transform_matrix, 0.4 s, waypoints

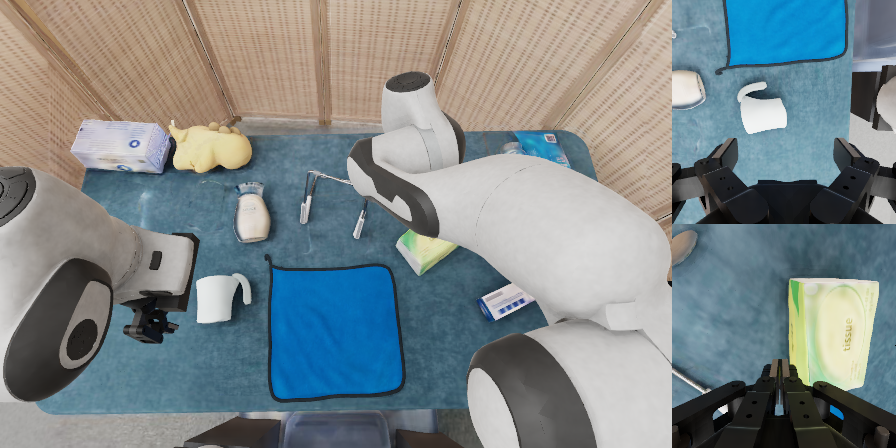R 593 -128 106, -20 -16 -97, -76 -60 26, 1. L 322 262 305, -4 -1 -100, -100 -5 4, 85. Camera 241 -3 866, 36 4 -93, 7 -100 -2
right matrix: 0.622 -0.756 -0.202 0.593 -0.783 -0.602 -0.158 -0.128 -0.002 0.256 -0.967 0.106; gripper: 0.001
left matrix: 0.048 -0.998 -0.038 0.322 -0.999 -0.047 -0.011 0.262 0.009 0.039 -0.999 0.305; gripper: 0.085

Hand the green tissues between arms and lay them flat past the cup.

right matrix: 0.638 -0.744 -0.200 0.567 -0.770 -0.617 -0.162 -0.163 -0.003 0.258 -0.966 0.127; gripper: 0.000
